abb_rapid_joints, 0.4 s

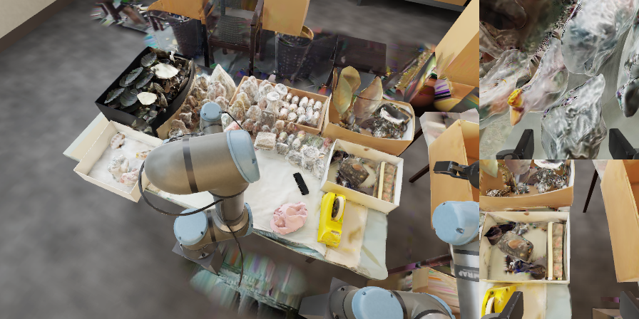R joints -72 -54 -110 -79 82 14, 376 -362 434, 48 0 -88, 3 -100 2, 87. L joints -55 -91 -138 -27 98 6, 407 470 75, 16 25 -96, 51 -85 -14, 70. Camera -156 59 1067, 47 20 -86, 40 -92 0
T_ROB_R: MoveAbsJ [-71.8,-54.4,-110.2,-78.9,82.4,14.1], vmax, fine, tool0;
T_ROB_R: g_MoveTo 87.3;
T_ROB_L: MoveAbsJ [-54.7,-90.9,-138.2,-26.5,97.6,6.1], vmax, fine, tool0;
T_ROB_L: g_MoveTo 70.1;

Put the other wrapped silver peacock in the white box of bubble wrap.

T_ROB_L: MoveAbsJ [-54.5,-91.7,-138.3,-25.7,97.3,6.2], vmax, fine, tool0;
T_ROB_L: g_MoveTo 27.6;
